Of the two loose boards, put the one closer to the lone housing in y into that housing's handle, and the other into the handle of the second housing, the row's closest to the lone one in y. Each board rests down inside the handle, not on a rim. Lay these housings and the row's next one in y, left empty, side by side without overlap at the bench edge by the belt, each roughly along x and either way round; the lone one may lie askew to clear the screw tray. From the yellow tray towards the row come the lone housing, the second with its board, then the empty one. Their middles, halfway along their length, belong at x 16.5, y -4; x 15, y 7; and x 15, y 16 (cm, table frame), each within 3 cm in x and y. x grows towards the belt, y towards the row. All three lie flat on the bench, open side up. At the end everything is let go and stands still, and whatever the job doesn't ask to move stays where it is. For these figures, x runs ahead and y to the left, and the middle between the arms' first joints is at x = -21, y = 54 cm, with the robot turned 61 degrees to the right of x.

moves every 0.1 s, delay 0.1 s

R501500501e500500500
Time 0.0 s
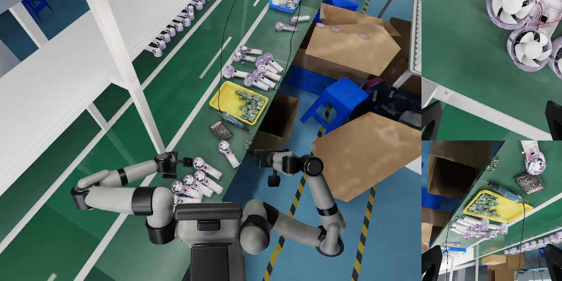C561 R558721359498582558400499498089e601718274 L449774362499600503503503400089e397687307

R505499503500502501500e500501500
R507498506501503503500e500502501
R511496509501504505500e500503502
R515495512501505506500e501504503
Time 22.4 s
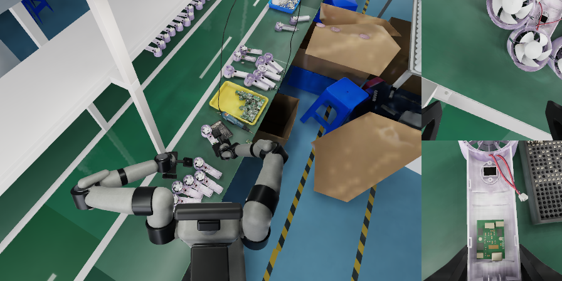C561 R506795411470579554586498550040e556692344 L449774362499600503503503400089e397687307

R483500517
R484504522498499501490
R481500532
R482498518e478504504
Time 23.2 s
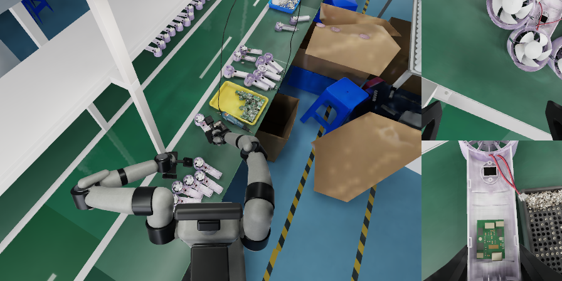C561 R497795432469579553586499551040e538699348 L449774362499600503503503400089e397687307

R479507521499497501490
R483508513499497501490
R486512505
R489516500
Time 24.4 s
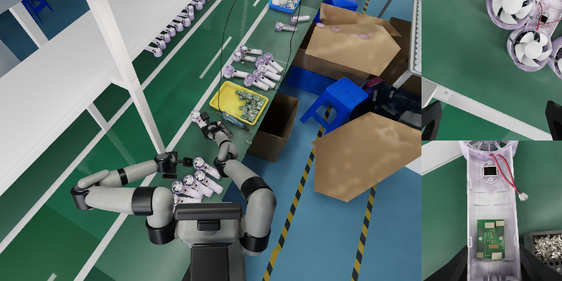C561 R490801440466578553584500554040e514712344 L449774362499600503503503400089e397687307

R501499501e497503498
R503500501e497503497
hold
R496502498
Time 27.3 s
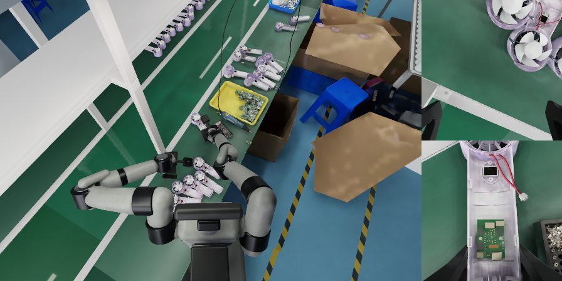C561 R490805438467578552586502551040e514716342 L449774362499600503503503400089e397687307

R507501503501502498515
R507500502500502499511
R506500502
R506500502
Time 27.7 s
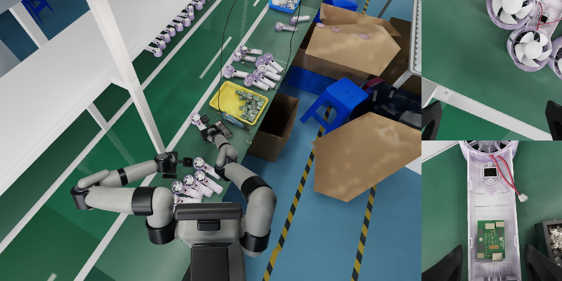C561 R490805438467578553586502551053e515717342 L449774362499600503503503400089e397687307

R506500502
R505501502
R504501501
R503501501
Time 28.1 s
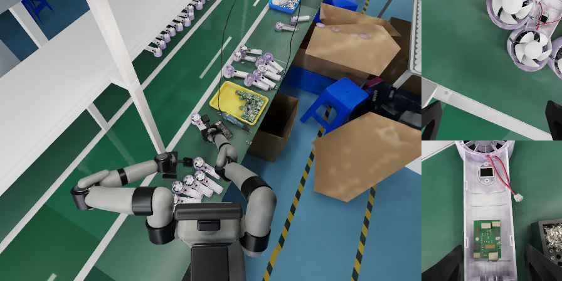C561 R491805438468578553586501550053e515717342 L449774362499600503503503400089e397687307

hold
hold
hold
hold
R500500500500500499479
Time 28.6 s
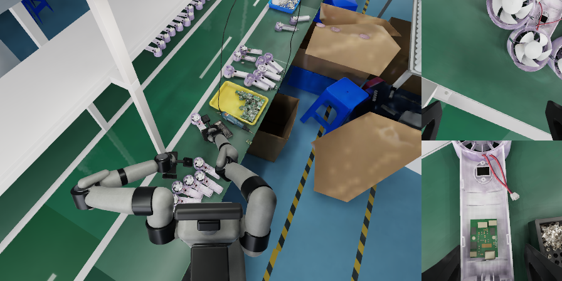C561 R491805438468578553587501550053e516718341 L449774362499600503503503400089e397687307

R500500500500500500479
R499500500500500500489
R499500501500500500490
R499500501500500500490
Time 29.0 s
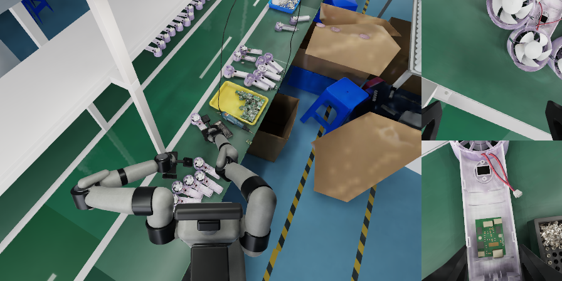C561 R491806438469579553587501550042e516718341 L449774362499600503503503400089e397687307

hold
hold
hold
hold
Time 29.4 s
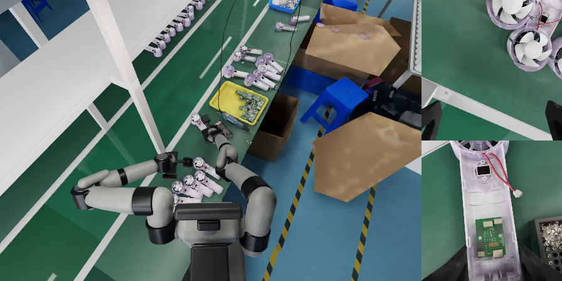C561 R491806438469579553587501550042e516718341 L449774362499600503503503400089e397687307

hold
R499500501500505500490
R498500501500511500490
R497500500499507500490
R494499500
R497499501
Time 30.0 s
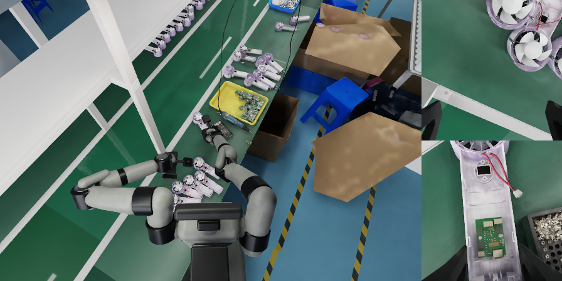C561 R492806438474578556591500541042e515718341 L449774362499600503503503400089e397687307

hold
hold
hold
hold
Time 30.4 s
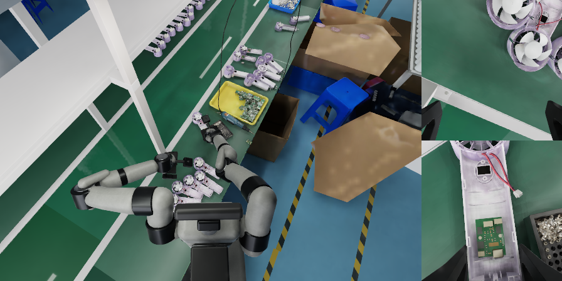C561 R492806438474579556591500541042e516719341 L449774362499600503503503400089e397687307

R499500500500500500514
R499500500500500500512
R499500500500500500508
hold
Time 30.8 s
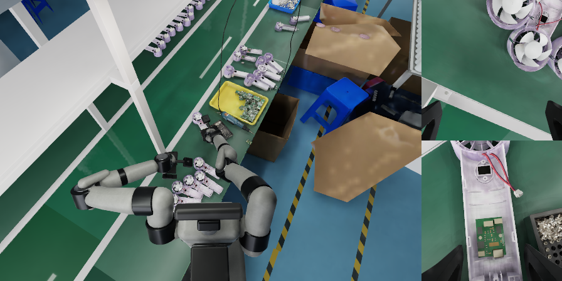C561 R492806438474579556591500541052e516719341 L449774362499600503503503400089e397687307

hold
hold
R498492503
R497483506
R496477508
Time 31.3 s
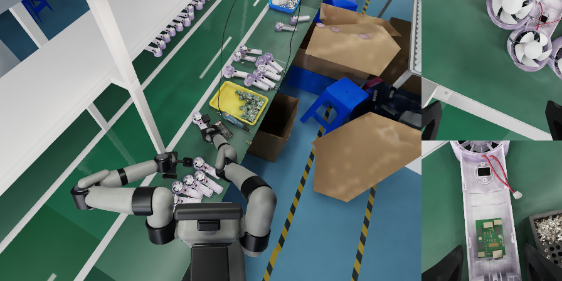C561 R491804439474579556591500541052e516717341 L449774362499600503503503400089e397687307

R498478506
R502472507
R501464510
R502473509
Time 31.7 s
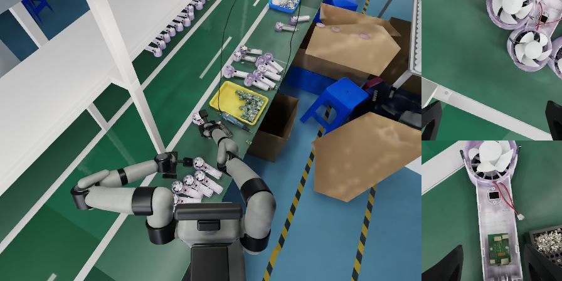C561 R488794441473579556591501542052e517709344 L449774362499600503503503400089e397687307

R503490505
R502504498
R501504497e502498503
hold
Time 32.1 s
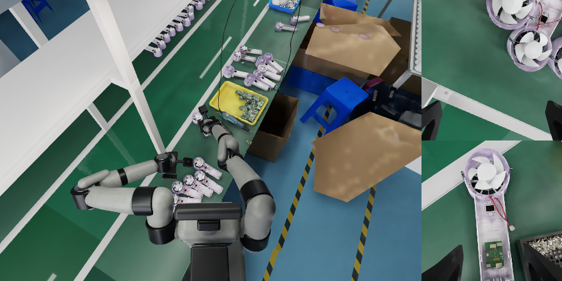C561 R488789443474578556591501542052e518705345 L449774362499600503503503400089e397687307

R503501500
R503500501
hold
hold
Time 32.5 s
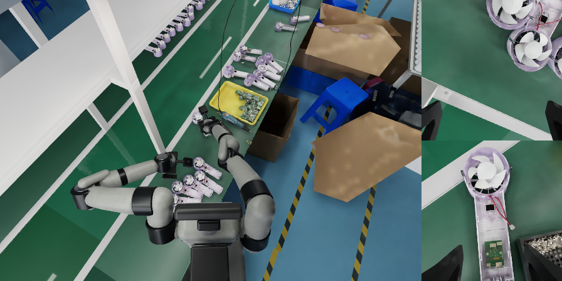C561 R488789443474578556591500542052e518705345 L449774362499600503503503400089e397687307

hold
hold
hold
hold
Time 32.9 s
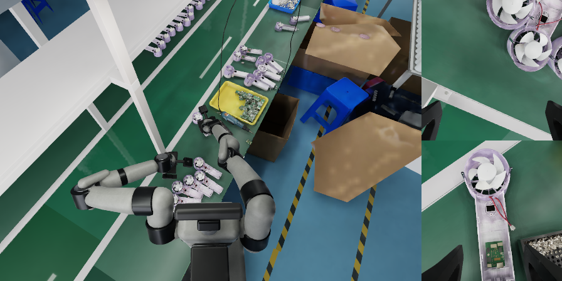C561 R488789443474578556591501541052e518705345 L449774362499600503503503400089e397687307

hold
R501501500e500500500
R502501500500499500500e501501500
R503503500501498500500e502501501
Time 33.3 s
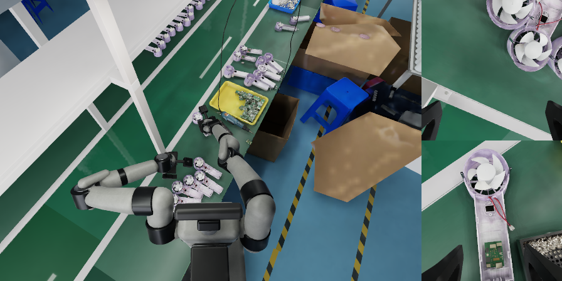C561 R489789443474578557591500542052e518705345 L449774362499600503503503400089e397687307

R502503501501497500500e503501501
R501504500501495500500e504501502
R500506499501493500500e505501502
R504507499501493500500e508502502
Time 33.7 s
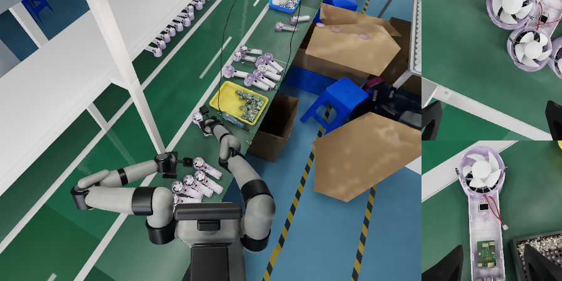C561 R491790443474578557589497545052e519705345 L449774362499600503503503400089e397687307

R503507499502492500500e509502502
R501508498502491500500e509502502
R501508497502490500500e510502502
R501508496502488500500e511502502
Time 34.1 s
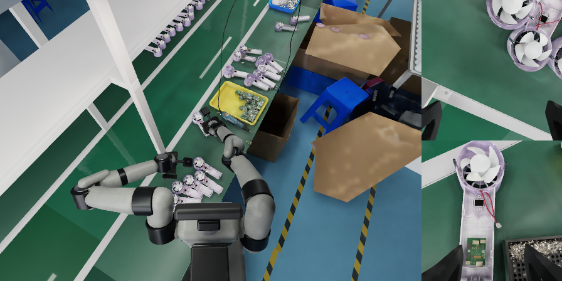C561 R493792444469576557584493554052e523706346 L449774362499600503503503400089e397687307

R501508496502487499500e512502502
R500507495502486499500e512502503
R499507493502485500500e514502502
R499506492502484500500e514503502
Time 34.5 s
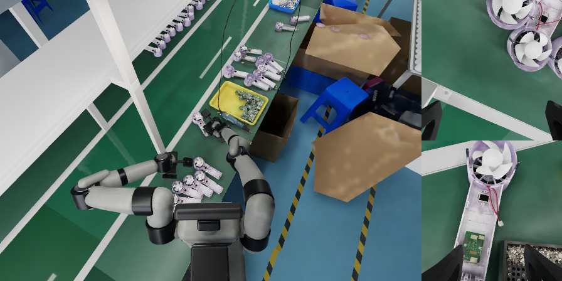C561 R494794443461575554572488568052e527706347 L449774362499600503503503400089e397687307

R499505492503484500500e515502502
R497504491503483499500e515502502
R497504488502482499500e516502501
R498503487502481499500e516502501
